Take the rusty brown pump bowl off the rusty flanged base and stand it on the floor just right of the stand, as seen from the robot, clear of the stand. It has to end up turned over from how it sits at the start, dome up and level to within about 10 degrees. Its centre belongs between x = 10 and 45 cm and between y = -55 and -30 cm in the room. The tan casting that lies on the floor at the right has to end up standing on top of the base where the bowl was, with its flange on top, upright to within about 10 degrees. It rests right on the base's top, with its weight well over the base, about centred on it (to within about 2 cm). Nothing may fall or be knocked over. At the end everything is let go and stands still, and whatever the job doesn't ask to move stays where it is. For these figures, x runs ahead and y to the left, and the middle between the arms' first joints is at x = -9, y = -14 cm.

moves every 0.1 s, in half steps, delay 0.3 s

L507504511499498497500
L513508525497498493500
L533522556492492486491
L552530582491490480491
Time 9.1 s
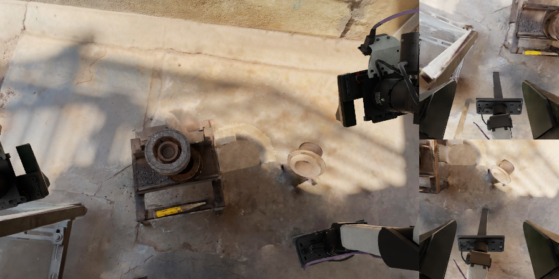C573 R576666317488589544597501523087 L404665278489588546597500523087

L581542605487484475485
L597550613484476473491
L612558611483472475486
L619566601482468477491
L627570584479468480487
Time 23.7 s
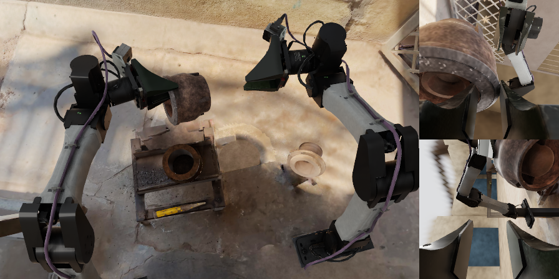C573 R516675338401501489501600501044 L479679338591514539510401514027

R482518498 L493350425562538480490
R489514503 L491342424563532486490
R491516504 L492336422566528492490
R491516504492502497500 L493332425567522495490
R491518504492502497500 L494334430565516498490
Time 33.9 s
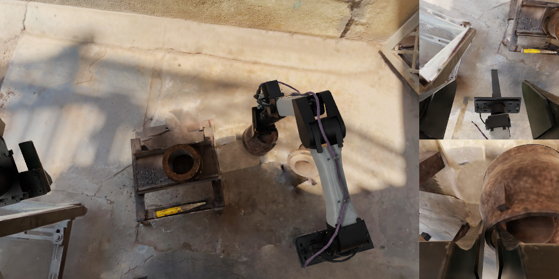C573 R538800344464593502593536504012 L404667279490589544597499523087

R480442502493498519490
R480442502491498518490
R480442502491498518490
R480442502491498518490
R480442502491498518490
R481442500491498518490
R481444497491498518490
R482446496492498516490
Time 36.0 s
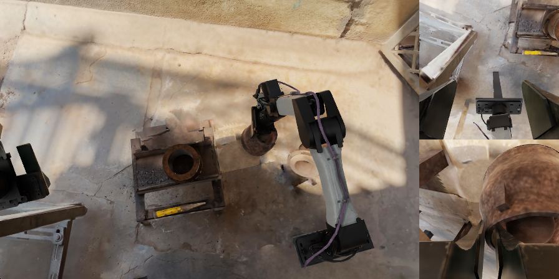C573 R537799344463593501593537504012 L404665278489588546597500523087

R483496504494498513490
R485510498491498514490
R489526484488498511490
R491534473485498512490
R493534470484498511490
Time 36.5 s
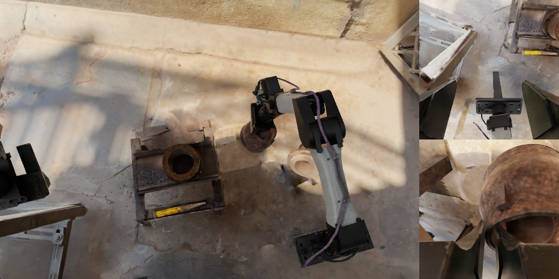C573 R536798348462592504592538505012 L404665278489588546597500523087

R495530464486498503490
R494524461488498497490
R494524456489498484490
R497536448489498472490
R500544441487498464490
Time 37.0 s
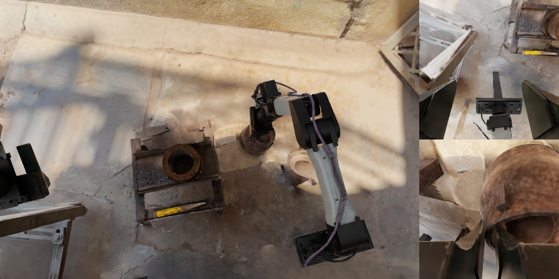C573 R537806346463593500593537504012 L404665278489588546597500523087

R503550438488498459490
R511552438486500458490
R517554435485502455490
R528550433483502459490
R537548429482502461490
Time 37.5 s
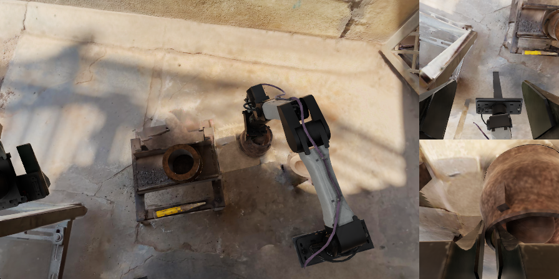C573 R533810344480598503598519507012 L404665278489588546597500523087

R542540430480500468490
R545538432478500475490
R545538429479498477490
R545538429479498477490
R545538429479496477490
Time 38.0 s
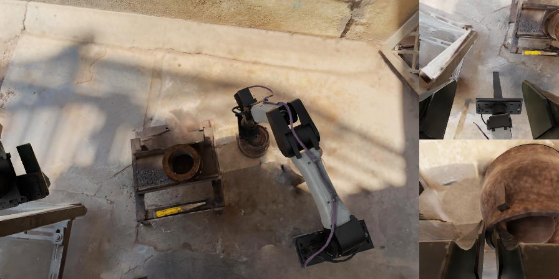C573 R531812344490599505599509506012 L404665278489588546597500523087

R545538429479496477490
R545538429479496477490
R545538429479496477490
R550554416476496478514
R556572400473496479513
R553570404475498480522
R553570408476498482511
R552564414477498483507
R551560419479498484500
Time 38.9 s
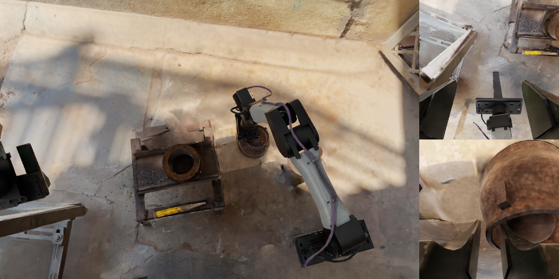C573 R531813342493600503600507506028 L404665278489588546597500523087

R551560419479498484500
R551560419479498484500
R550552420479498484500
R550544420479498484500
R550518425479498484500
R549494429479498484500
R549450441484498485500
R550408446482500487500
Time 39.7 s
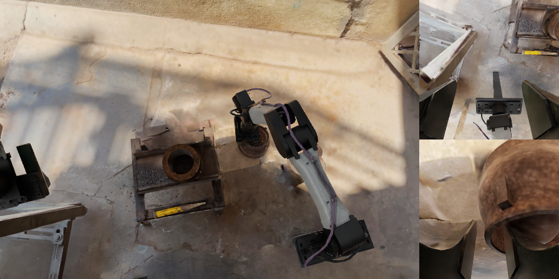C573 R531814340493600501600507506034 L404665278489588546597500523087

R563378452480494487508
R569374461478486493508
R598408465478466498510
R629438463475450498505
R655472453470434502509
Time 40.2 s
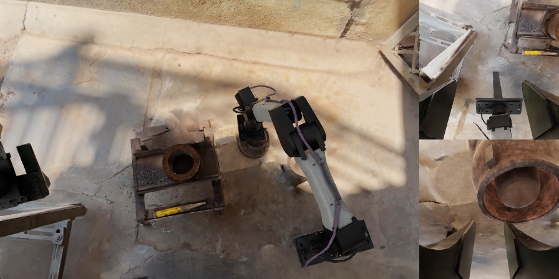C573 R536797339497600501600503508042 L404665278489588546597500523087

R664488445465420506506
R659492439464412515509
R652490439467408522506
R640490435469406530506
R632490429470404536500
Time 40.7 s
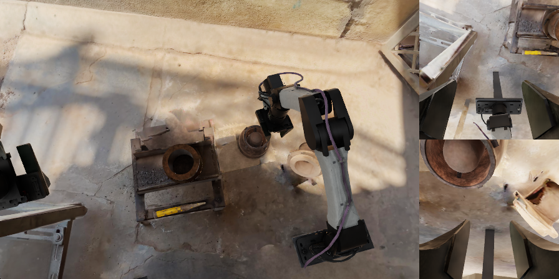C573 R562789339497599490593506537054 L404665278489588546597500523087

R612488431474412538500
R594488434478418538500
R561488444481434533500
R538486451486448529500
R514488459488466523500
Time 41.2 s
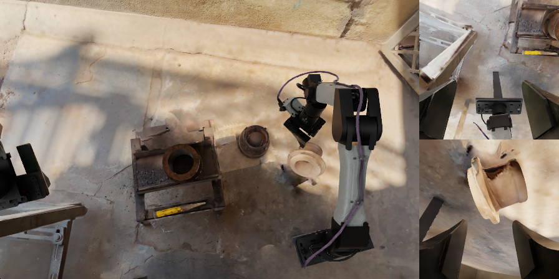C573 R589788334491597476564524573059 L404665278489588546597500523087

R499488464489478517500
R495490464488488511500
R495490464489492510500
R495492464487494509500
R495492464487496509500
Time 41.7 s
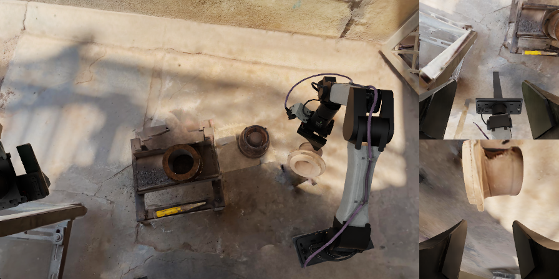C573 R594787332487595473546530584059 L404665278489588546597500523087

R495492464487496509500
R496492465489498507500
R496492465490498508500
R496492465490498508500
R496492465489498507500
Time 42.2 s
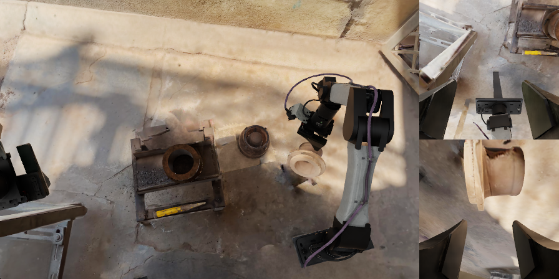C573 R594787332487595472545530584059 L404665278489588546597500523087

R494492465489496507500
R494494465489496507500
R495494464489498507500
R496494465489498507500
R496494465489498507500
R496494465489498507500
R496494465489498507500
R496494465489498507500
R495494466489498507500
R495494473491498506500
R499496487
R500496493
R501498494
R501498494
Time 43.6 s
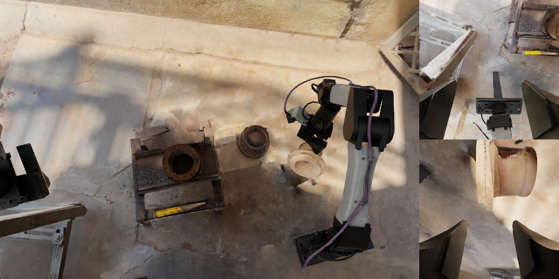C573 R593786329485594468542535583059 L404665278489588546597500523087

R502510485
R502524475500504500500
R500546467
R497564475504506500500
R499558494507506500500
R497566493506504499500
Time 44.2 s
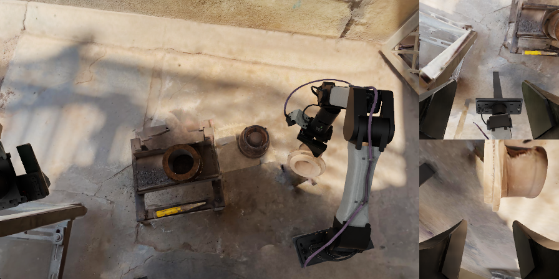C573 R593787323484592464542539582059 L404665278489588546597500523087

R495574482
R492580471
R492578467497504501492
R493570470498506499492
R494562475498506499494
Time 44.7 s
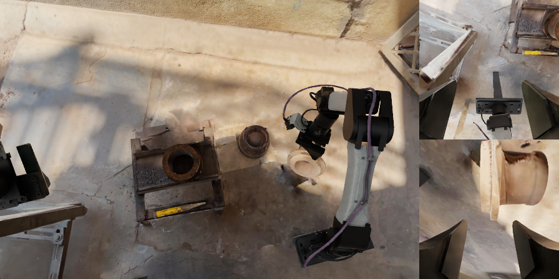C573 R593793324484594469542535584059 L404665278489588546597500523087

R493558477
R493554477
R493554477
R492554476
R492552476
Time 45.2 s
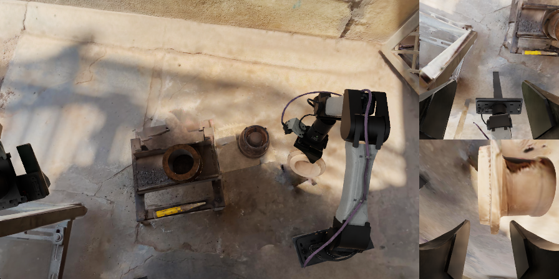C573 R592799322484594469543535583052 L404665278489588546597500523087

R492548479
R492542479
R492538479497502501460
R492538479497502501460
R492536479497502501465
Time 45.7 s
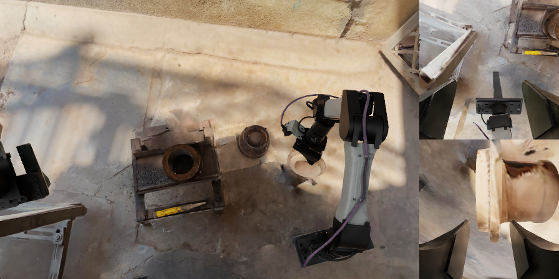C573 R592801321484594469544535583052 L404665278489588546597500523087

R493538481498502499476
R493538481498502499476
R493538481498502499476
R493538481
R495538482
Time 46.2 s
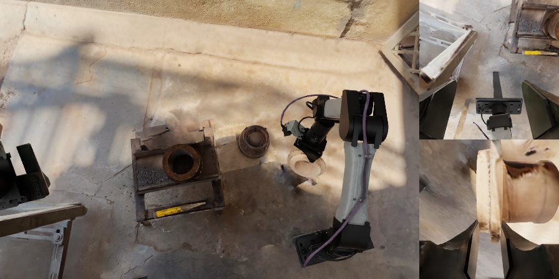C573 R592801321483594469544535583026 L404665278489588546597500523087

R495538482
R493538481
R493538481
R493538481
R495538482
R493538481
R496526481496502500490
R497514479494502499490
R497496475491506499490
R498478470487510499490
R499466464485518498490
R502454459482526498490
R503452457484538499490
R503450454483548501490
R503452450482556503490
R504452448479558503490
R501454449478560505490
R498454447478560505490
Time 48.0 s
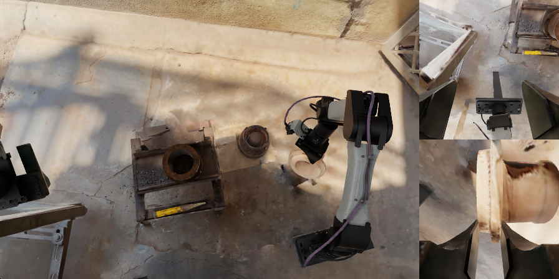C573 R593801320479594474557533575026 L404665278489588546597500523087

R495458447478560505490
R495462452478560505490
R494472454479556508490
R493482455479550508490
R491496459481538507490
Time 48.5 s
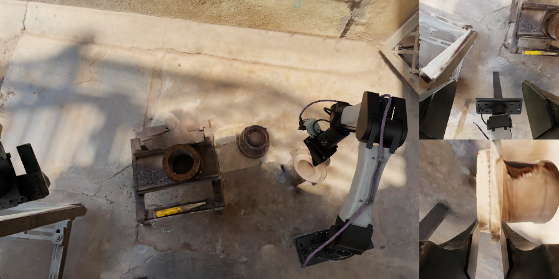C573 R596801317471594483578534554026 L404665278489588546597500523087

R488506462485526505490
R486516465485516505490
R488518466488512504490
R489524465488510504490
R487530464489508503490
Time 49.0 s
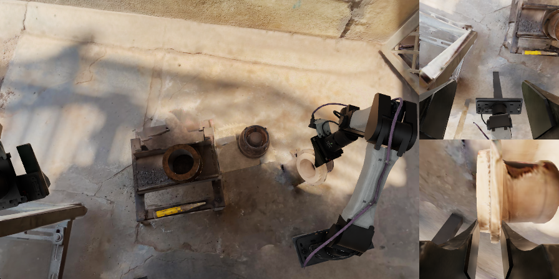C573 R598801317467594488586535537026 L404665278489588546597500523087

R489534465490506501490
R491540466492504502490
R494546468493504500490
R494548468494504499490
R493548470493502500490
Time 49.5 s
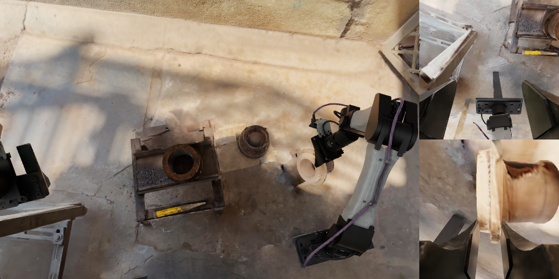C573 R598801317467594488587535536026 L404665278489588546597500523087

R494548468493502500490
R494548468494504499490
R494548468496502500490
R494548468
R495548466
R494548468
R494548468
R494548468
R494548468
R494536480497504501516
R494522491500504504516
R494522491498504503534
R494516494498504503521
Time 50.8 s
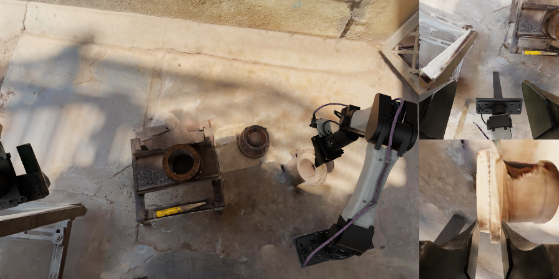C573 R598801317467594488587535535026 L404665278489588546597500523087

R494514494499504502513
R497514493
R497514493
R497514493
R500504496
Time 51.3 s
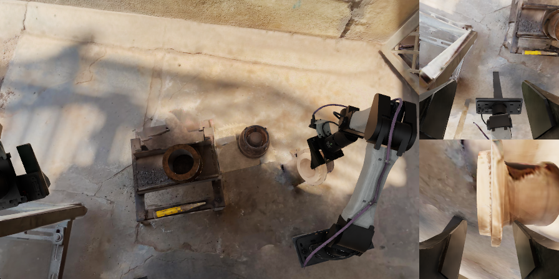C573 R597802316466593488587536535060 L404665278489588546597500523087

R504494498501504498500
R511472502502502489500
R517450506504500482500
R519434512509498463500
R520426524515496446500
R506434525522494427500
R497448524529496417500
R499462521535504411500
R507468526541512408500
